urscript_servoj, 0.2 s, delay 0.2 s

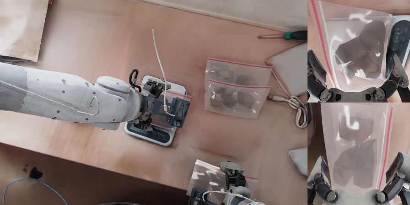R joints -42 -21 -14 -129 -80 -1 42, 280 -143 14, 44 36 -82, 88 0 47, 121. L joints 7 -62 36 -94 43 -2 -23, 436 65 44, 34 -38 -86, -92 5 -39, 124. Camera 131 0 1043, 30 8 -95, 25 -97 0
servoj([-0.7321, -0.3617, -0.2424, -2.2435, -1.4001, -0.0160, 0.7269]) # right
rq_move(11) # right
servoj([0.1240, -1.0735, 0.6225, -1.6466, 0.7471, -0.0368, -0.3985]) # left
rq_move(5) # left

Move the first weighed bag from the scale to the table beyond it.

servoj([-0.7328, -0.3617, -0.2424, -2.2429, -1.4014, -0.0151, 0.7260]) # right
rq_move(95) # right
servoj([0.1221, -1.0782, 0.6227, -1.6462, 0.7452, -0.0378, -0.4075]) # left
rq_move(87) # left
